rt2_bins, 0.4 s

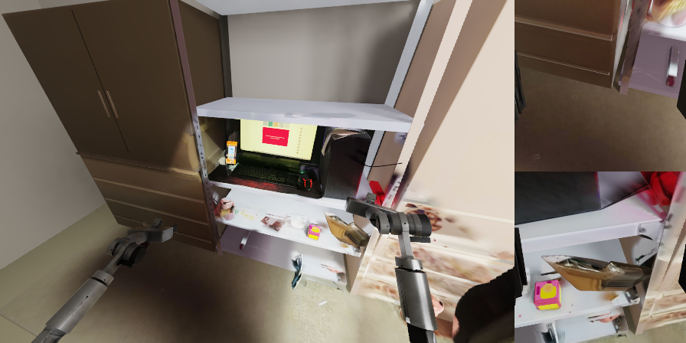R 616 -425 165, 78 -40 -47, -46 -89 -1, 72. L 664 438 -29, 80 -1 -61, -2 -100 -1, 72. Base. Camera 77 1 630, 86 0 -50, 1 -100 0

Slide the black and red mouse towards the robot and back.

0 128 128 128 128 128 128 0 128 128 128 128 128 128 0 144 130 135
